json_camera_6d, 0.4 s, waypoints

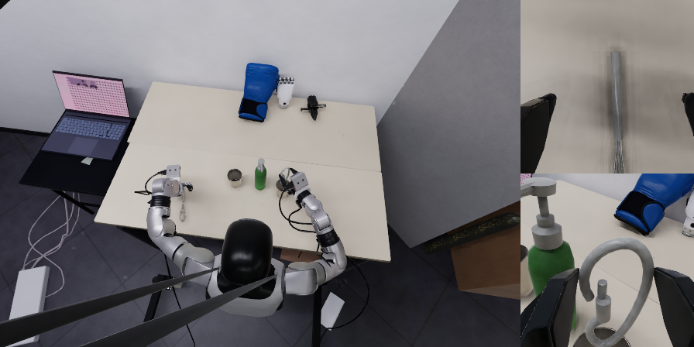R 98 0 988, -50 -68 54, 86 -49 18, 46. L -334 64 1091, -8 7 99, 99 -10 8, 81. Camera 1053, 2 -47 -88
{"right": {"position": [0.098, 0.000, 0.988], "rotation": [-0.143, -0.548, -0.824, 0.855, -0.487, 0.175], "gripper": 0.046}, "left": {"position": [-0.334, 0.064, 1.091], "rotation": [-0.104, -0.993, 0.062, 0.992, -0.099, 0.085], "gripper": 0.081}}

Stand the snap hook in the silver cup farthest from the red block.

{"right": {"position": [0.099, 0.017, 1.013], "rotation": [-0.143, -0.540, -0.829, 0.854, -0.492, 0.173], "gripper": 0.002}, "left": {"position": [-0.336, 0.065, 1.091], "rotation": [-0.109, -0.992, 0.065, 0.991, -0.104, 0.087], "gripper": 0.082}}
